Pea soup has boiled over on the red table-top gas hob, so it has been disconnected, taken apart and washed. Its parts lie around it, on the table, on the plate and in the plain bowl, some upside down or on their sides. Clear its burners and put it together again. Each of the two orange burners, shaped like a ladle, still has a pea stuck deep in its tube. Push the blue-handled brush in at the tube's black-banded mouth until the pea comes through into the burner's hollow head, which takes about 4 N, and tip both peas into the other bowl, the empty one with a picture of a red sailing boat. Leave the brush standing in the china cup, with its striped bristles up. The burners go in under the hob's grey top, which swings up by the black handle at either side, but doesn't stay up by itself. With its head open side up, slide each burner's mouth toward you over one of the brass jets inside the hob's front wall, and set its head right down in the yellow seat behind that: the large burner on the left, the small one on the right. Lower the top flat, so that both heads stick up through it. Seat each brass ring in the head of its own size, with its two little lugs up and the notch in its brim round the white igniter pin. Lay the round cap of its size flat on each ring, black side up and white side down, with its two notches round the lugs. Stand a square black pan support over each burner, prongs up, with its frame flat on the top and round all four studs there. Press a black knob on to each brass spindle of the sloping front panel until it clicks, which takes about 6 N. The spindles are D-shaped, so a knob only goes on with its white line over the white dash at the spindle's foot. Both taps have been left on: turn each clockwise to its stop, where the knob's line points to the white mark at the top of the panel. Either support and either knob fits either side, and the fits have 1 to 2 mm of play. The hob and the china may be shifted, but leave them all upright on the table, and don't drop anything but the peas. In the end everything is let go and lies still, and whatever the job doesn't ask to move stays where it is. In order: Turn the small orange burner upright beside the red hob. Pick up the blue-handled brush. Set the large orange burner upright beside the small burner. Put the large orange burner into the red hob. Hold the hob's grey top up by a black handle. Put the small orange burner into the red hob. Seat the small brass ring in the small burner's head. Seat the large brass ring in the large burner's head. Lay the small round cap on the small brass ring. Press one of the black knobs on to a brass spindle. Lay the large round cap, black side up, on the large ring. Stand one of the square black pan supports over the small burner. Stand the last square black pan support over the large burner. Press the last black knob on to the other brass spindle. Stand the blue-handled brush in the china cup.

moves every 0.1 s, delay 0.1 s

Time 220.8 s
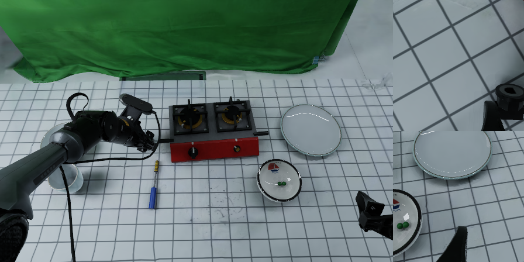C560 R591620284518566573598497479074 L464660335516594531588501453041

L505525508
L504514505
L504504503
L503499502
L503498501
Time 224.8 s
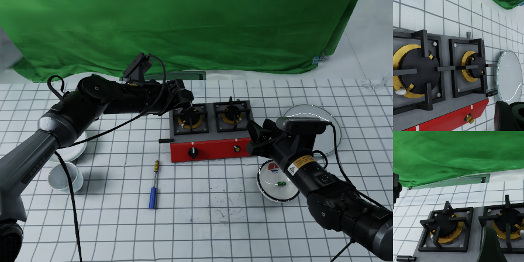C560 R529619327464533587591534524038 L498619343574556537559419506027

R451498515506493508500 L532501509477491469490
R467498519505496505500 L527514509477492474490
R483495514503498503500 L520521505480495482490
R491494507502499502500 L514523502484497488490
R495493502 L509514499491500493490
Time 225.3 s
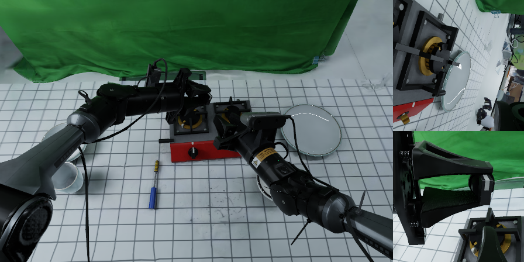C560 R516621333458528586587539530038 L507625347584541535528411536027

R497493501 L505506497495501496490
R497494501 L504501496498502497490
R497494501 L503499496498502498490
R498495500 L503500496498502498490
R499496500 L503500496
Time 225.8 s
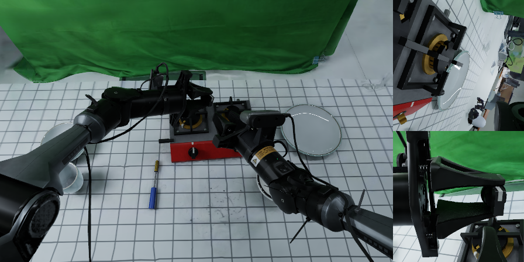C560 R516620333457527586587539531038 L508626347585540534525412540027

R499497500 L502500496
R499497500 L501500498
R500498500
hold
hold
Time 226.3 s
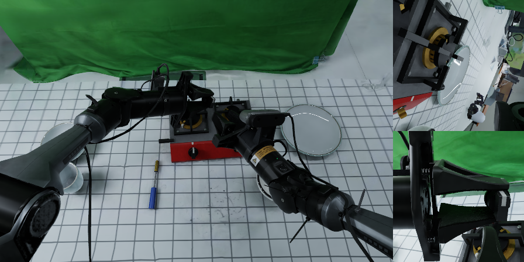C560 R516620333457527586587539531038 L509626346586539532525412540027

hold
R495502510501499500500
R490504520502499500500
R487506524
R488509524
R491508521
R492508518
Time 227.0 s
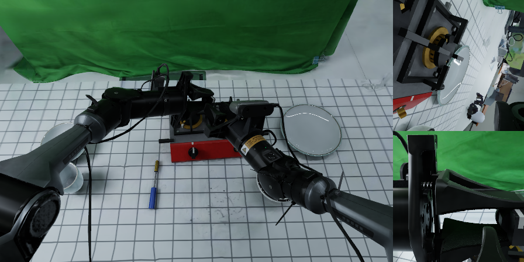C560 R510620341455524586586539534038 L509626346586539532525412540027

R496507511
R499508505
R501508502
R502507501
R502507501
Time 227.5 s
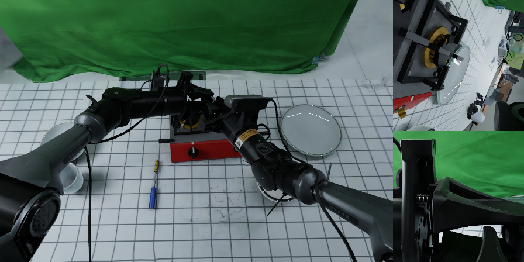C560 R509621344455523586586539534038 L509626346586539532525412540027

R502507501
R501506501
R501504501
hold
hold
hold
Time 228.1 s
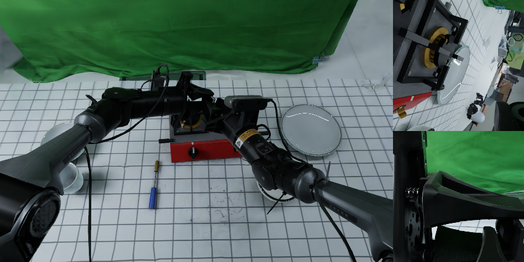C560 R509622344456525586586539533038 L509626346586539532525412540027

hold
R500500500501500500462
R500500500501500500462
R500499500501500500477
R500499500501500500491
R500499500501500500491
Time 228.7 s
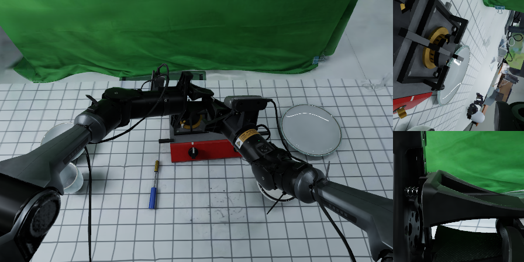C560 R509623344456525586586539533009 L508626347586539532525412540027

R500499500501500500491
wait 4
L500500500500500500520
L500500500500500500520
L500500500500500500515
hold
L489496495
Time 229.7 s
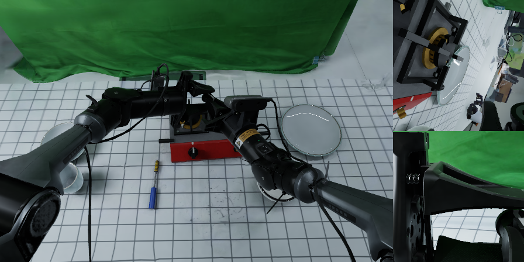C560 R509622344456524587586538534009 L508626347586539532525412540046

L478491491501500501500
L474488489
L475485489503501501500
L485490492503502502500
L493495494502502502500
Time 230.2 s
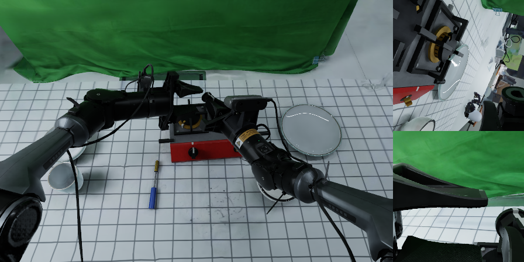C560 R509622344456524587586538534009 L500623344586539533523412542046

L498498496
L500498497
L500498498
L500498498
L500497498
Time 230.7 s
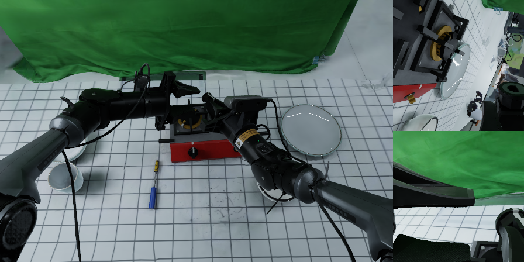C560 R509623344456524586586538533009 L499623343586539532525412541046

L500498499
hold
hold
hold
R505498485499498498491 L493499489502503507483
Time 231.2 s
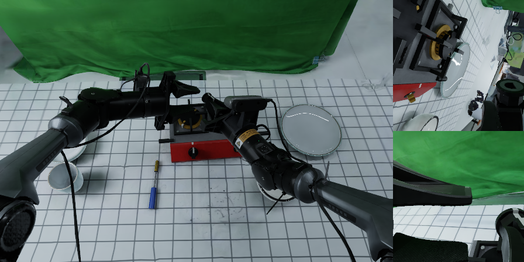C560 R509623344456524586586538533009 L499622343586539532525412540046

R510497470498497497491 L487499479503507515483
R501509459493491488491 L478500466505511526492
R490520456489485480491 L472502458505513534500
R488532457486482471491 L467510455505513539500
R493538459485482466491 L466516455505513541500
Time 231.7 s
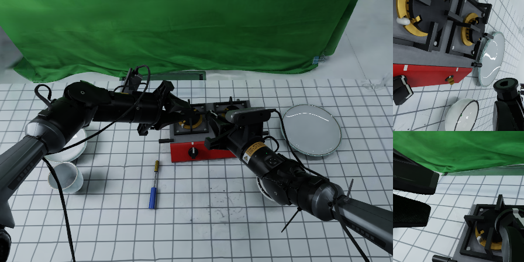C560 R509629330452543576588527540010 L491621329572566524560425527029

R508535465487485463491 L467523456504513542500
R518529471490487461491 L467527457504512542500
R531518479494490459491 L468529461502513542500
R541510485496493458491 L470529465501513541500
R546505496499498461491 L473532473499512537500
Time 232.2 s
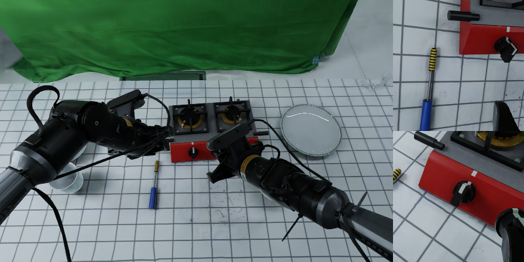C560 R517643317475577558583487554010 L477632310526595515596472507029

R547503504501500464491 L476535478498511534500
R531507512502501477491 L485535489498506522500
R516514518502501487491 L493535496499503511500
R505512514502500495491 L498524501500501504500
R501506509 L503513503
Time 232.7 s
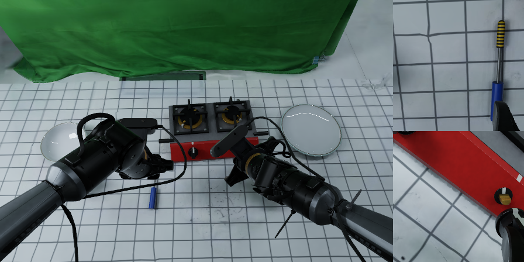C560 R529648320501582558574461554010 L470644303498599510600502497029

R498499506 L504506504
R498499504 L504504504
R498499504 L504504503
R498499504 L504504503
R498499503 L503503502
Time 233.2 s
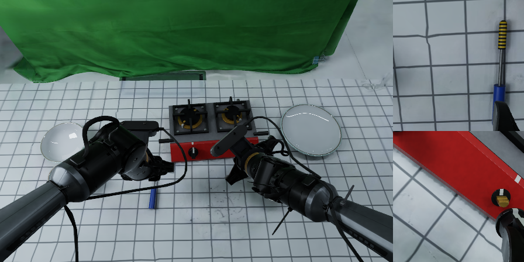C560 R529648321500581559574460554010 L470645304498599511600502497029

R498499502 L501502502
R499499502
hold
hold
hold
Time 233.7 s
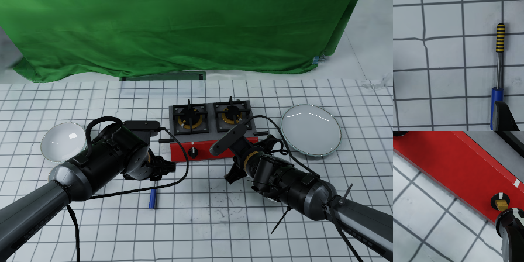C560 R528648321500581559574460554010 L471646304499599512600502497029

hold
R499508505
R498515511500499501491
R498516512
R499513510
R499509508
R499507507
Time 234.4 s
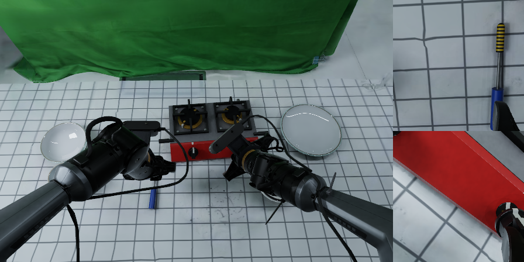C560 R528653325499581559574461555010 L471646304499599512600502497029

R499504504
R500502502
hold
hold
hold
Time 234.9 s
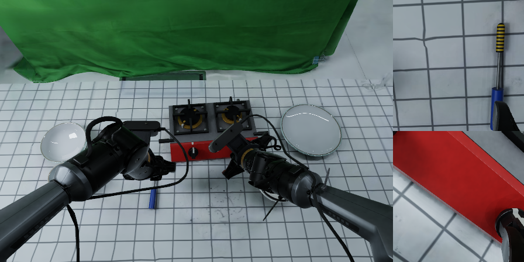C560 R528655326499581559574461555010 L471646304499599512600502497029

hold
R500503502
R500507504501499501491
R500507505
R500507505
R500503502500503504491
R500501500499507506491
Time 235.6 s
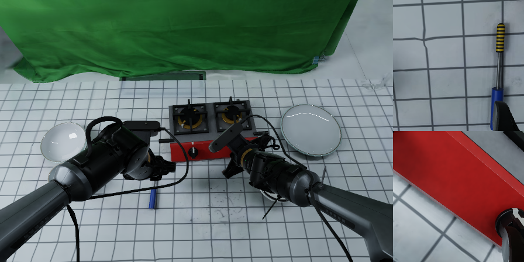C560 R528656327498580560575462554010 L471646304499599512600502497029

R500501500499517513491
R500501500498525519491
R500501499498531524491
R500501500498533525491
R500501500498530523491
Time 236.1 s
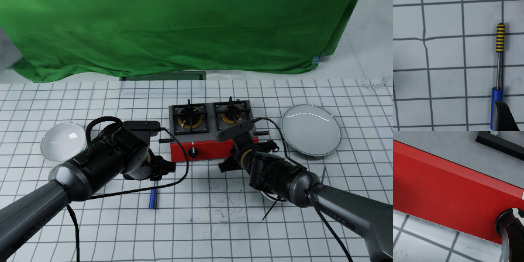C560 R529656327499581559596483524010 L471646304499599512600502497029

R500501500498528521491
R500501500498522517491
R500501500498518514491
R500501500499511508491
R500501500500505504491
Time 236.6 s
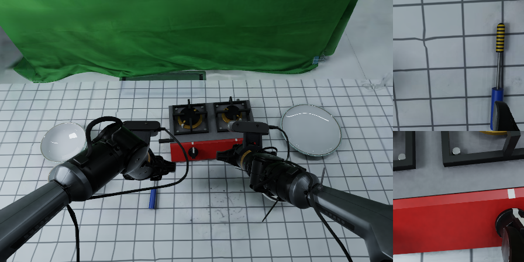C560 R530656327499581558600506493010 L471646304499599512600502497029

hold
hold
R500501500500495497491
R500501500500491494491
R500501500500492494491
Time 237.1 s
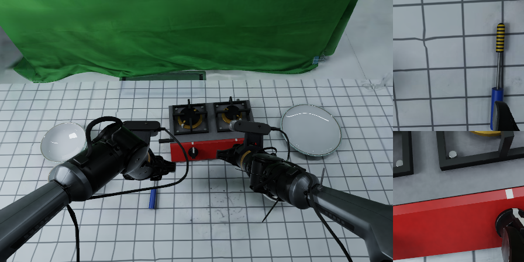C560 R530656327499581558600504495010 L471646304499599512600502497029

R500501500500495497491
hold
hold
hold
R500501500500499500529
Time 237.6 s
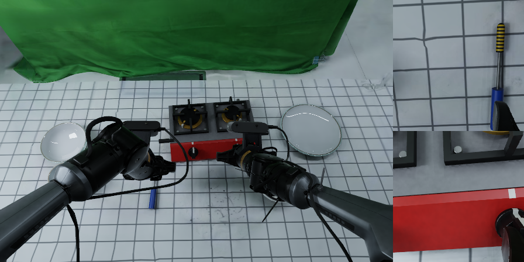C560 R530656327499581558600502499010 L471646304499599512600502497029

R499500500500500500529
R500500499500500500520
R500499498
R501488490
R502478482
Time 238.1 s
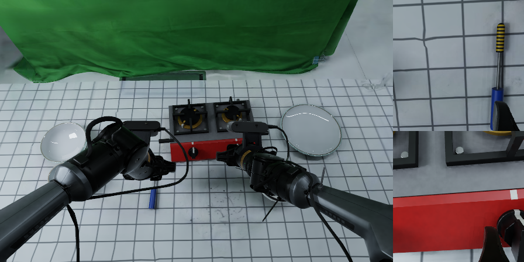C560 R530656327498581559600503500037 L471646304499599512600502497029

R504471478
R504471476
R505482482
R504492488
R504498492
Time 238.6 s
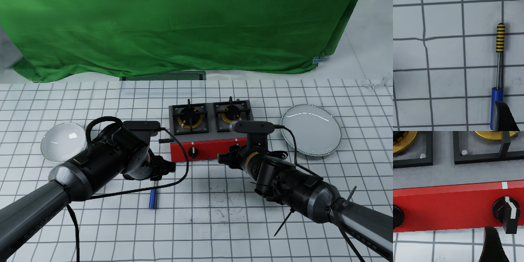C560 R530646322497580559600504499037 L471646304499599512600502497029

R503500494
R503499494
R503499494
R502499496
R501499498
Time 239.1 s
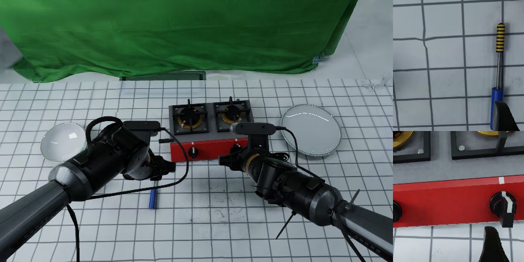C560 R530646320498581559600503499037 L471646304499599512600502497029

R501500499
hold
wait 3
L501510511
L501521523
L502530533
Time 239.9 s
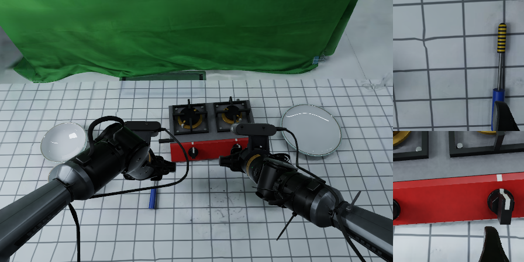C560 R530646320499581559600502499037 L470649306497599510600503497029

L504532538
L505532530503501498500
L505532520503501498500
L504526513503501498500
L503523508
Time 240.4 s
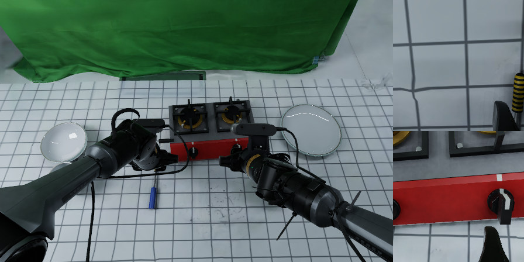C560 R530646320499581559600502499037 L471664316498599511600502497029

L501514505
L501506503
L500501502
hold
hold
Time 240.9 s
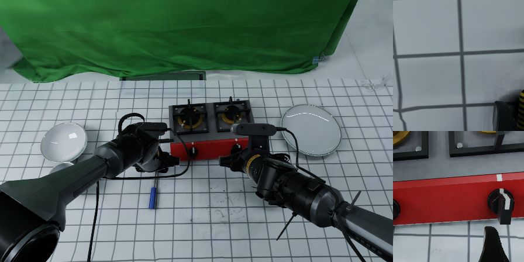C560 R530646320499581559600502499037 L471668317499599512600502497029

hold
L500499501500500500471
L500499501500500500471
L500499501500500500486
L501499500500500500493
L501499500500500500493
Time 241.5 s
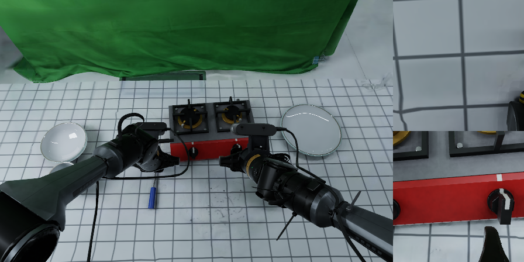C560 R530646320499581559600502499037 L471668317499599512600502497008

L501499500500500500493
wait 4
R518493500500503500500 L500485500
R536486501500505499500 L500470500
R555478497499507498500 L495453503507500498493
R566476493499508498500 L491442506513501495493
R570476484499507498500 L484435507523503493493
R570477478499507499500 L476432505529504492493
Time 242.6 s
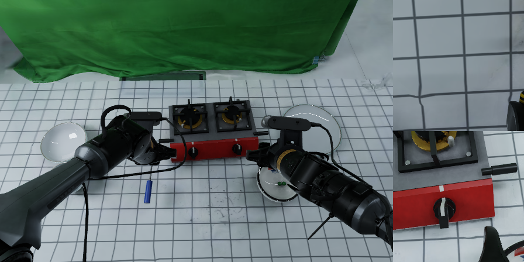C560 R552637318506581559599500489037 L469650319503597523600498496008

R566478471500506499500 L469432506535504492493
R563479465500506500500 L465432508539504493492
R558481457502505500500 L460436509542504496492
R554482452504504500500 L456439508544503498492
R544484447508502498500 L451446508544502503492
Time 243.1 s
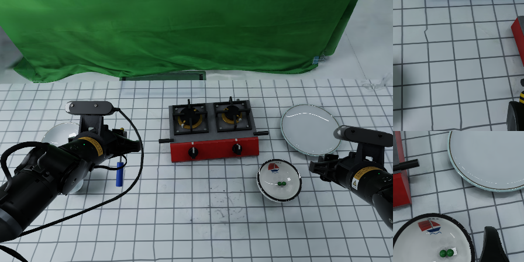C560 R581627303513579560598500479037 L453623322512571569599494490008

R536485446510501496500 L448451508544501506492
R522489455511500495500 L446467508537500509493
R512491465511499494500 L446480508530499509493
R504495481508498497500 L455502506514499505492
R501496493504498498500 L463519505500498500492
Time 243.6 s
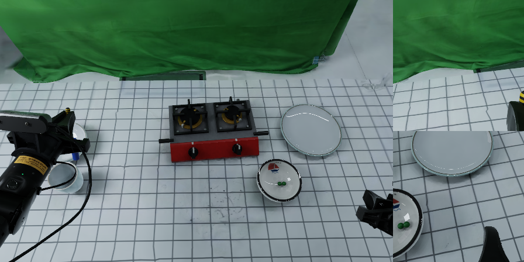C560 R591621284519567571597497477037 L427611326502534594599509494008

R498498501 L473527503491498496492
R499498502 L479528501488497495492
R499498502 L489516501493498496492
R499498502 L495505501498499497492
R499498502
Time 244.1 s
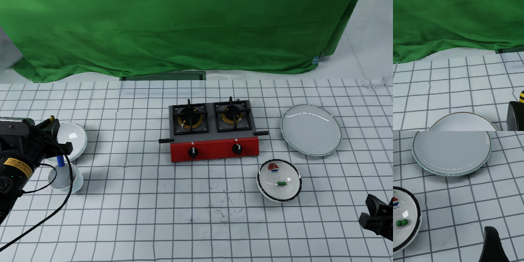C560 R591621284518567572598497479037 L419621326501545589600506496008

R500498502 L501498502
R501498502 L502498502
R501498501 L502497502
R501499501 L501497502
L501497501
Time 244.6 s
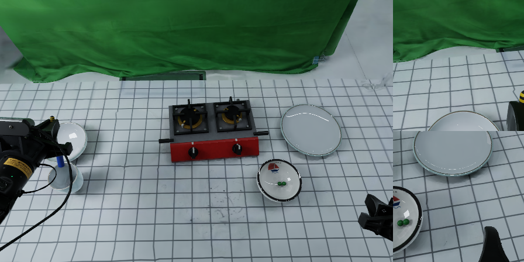C560 R591621284518567572598497479037 L419621327501545590600506496008

L501498501
hold
hold
hold
hold
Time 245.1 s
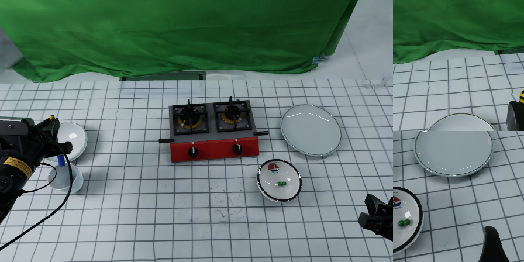C560 R591621284517567572598497479037 L419620327501544590600505496008

hold
L499511495
L498522491
L498534486
L498540483
L498537483
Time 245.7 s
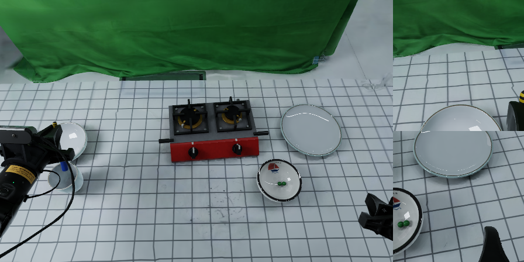C560 R591621284518567573598497479037 L418628324502544590600503496008

L499533483
L499527485
L500524486
L500516490
L501510493
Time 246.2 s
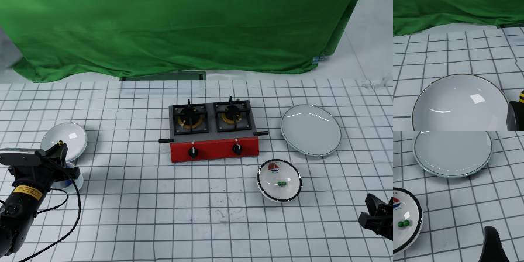C560 R591621284518567572598497479037 L418638319502543590600504496008

L502505496
L502505496
L502505496
L502505496
L502504496
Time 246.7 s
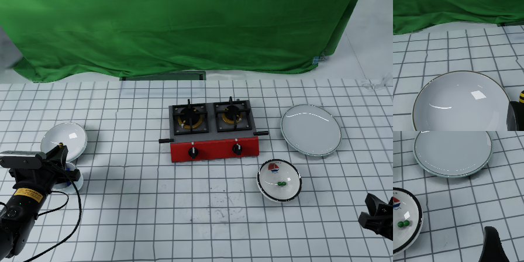C560 R591621284518567572598497479037 L418639318501543590600504496008

L501503497
L501502499
hold
hold
L500500500500500500521
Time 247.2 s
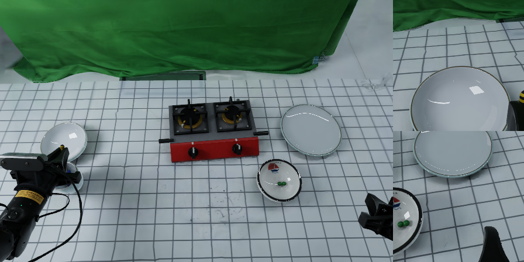C560 R591621284518567572598497479037 L418640318502544590600504496008

L500500500500500500521
L500500499500500500515
L500499499
L500489486
L500479474
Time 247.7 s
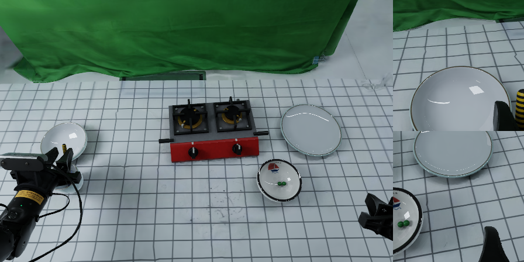C560 R591621284518567572598497479037 L417638317501543590600504497028

L500477469
L501481471497500500500
L501491482497500500500
L500498490497500500500
L499502496
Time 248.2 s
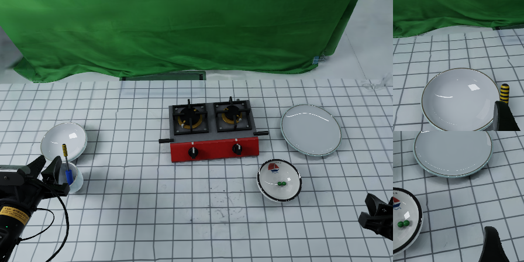C560 R591621284518567572598497479037 L418630308502543590600504496028

L499501498
L498501498
L498500499
hold
hold
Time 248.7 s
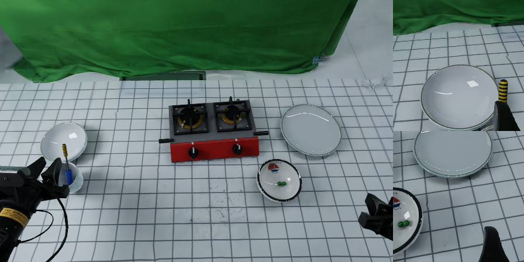C560 R591621284518567572598497479037 L418631307502544590600504496028

hold
hold
hold
hold
hold
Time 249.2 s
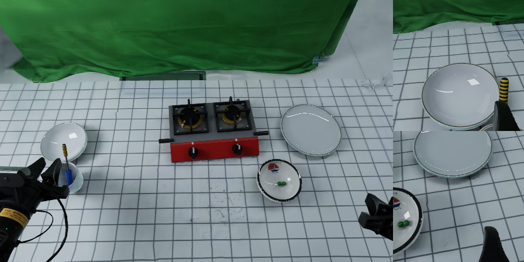C560 R591621284518567572598497479037 L417631307502544590600504496028

hold
hold
hold
hold
hold
